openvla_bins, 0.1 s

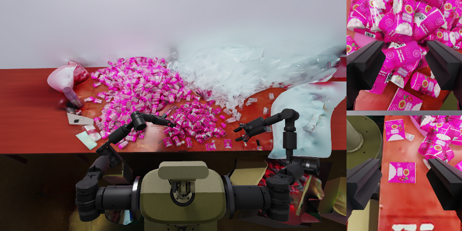R 425 135 1252, -60 43 68, 0 -85 53, 54. L -10 56 1323, 60 17 78, 70 37 -62, 49. Camera 1269, -2 -53 -85

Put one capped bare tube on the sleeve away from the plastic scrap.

128 128 128 128 128 128 186 110 122 138 138 129 141 166
